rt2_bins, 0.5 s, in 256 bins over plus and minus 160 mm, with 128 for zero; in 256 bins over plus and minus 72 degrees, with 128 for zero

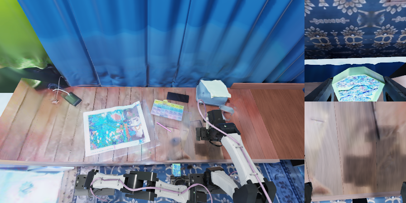R 215 -300 146, 25 -4 -97, -5 -100 2, 89. L 29 -146 -19, 58 1 -82, 1 100 2, 46. Camera -87 26 993, 53 -3 -85, -1 -100 3

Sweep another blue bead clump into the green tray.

0 127 129 128 128 128 128 0 128 128 128 128 128 128 155
